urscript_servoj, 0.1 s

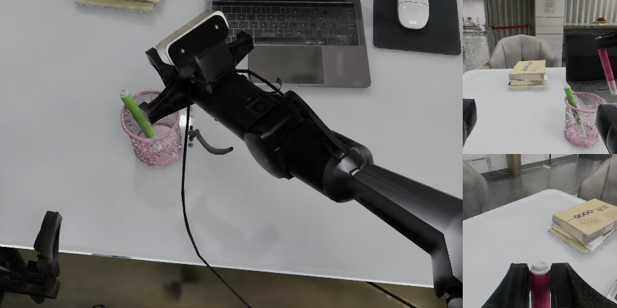R joints 44 109 -78 -1 -16 2, 403 115 219, 67 69 -27, 72 -70 1, 13. L joints -7 3 0 -3 4 3, 180 271 197, 100 -9 2, -9 -99 -6, 89. Camera 8 4 733, 45 3 -89, 7 -100 0
servoj([0.7675, 1.8973, -1.3549, -0.0105, -0.2791, 0.0416]) # right
rq_move(217) # right
servoj([-0.1302, 0.0456, 0.0005, -0.0608, 0.0785, 0.0482]) # left
rq_move(0) # left

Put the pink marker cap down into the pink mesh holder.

servoj([0.8086, 1.9841, -1.4564, -0.0146, -0.4624, 0.0496]) # right
rq_move(255) # right
